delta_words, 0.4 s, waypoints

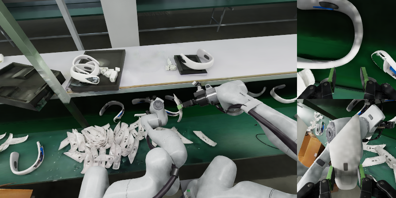R 181 692 517, -82 56 7, 51 68 53, 47. L 10 1004 702, -10 87 48, 95 -5 29, 52. Camera 1073, -2 76 64, 100 3 0

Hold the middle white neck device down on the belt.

R right 8 up 1 away 1 tipnear 1 cw 1 tipright 3 close 40 L down 15 away 26 tipaway 1 cw 8 tipleft 5 open 1
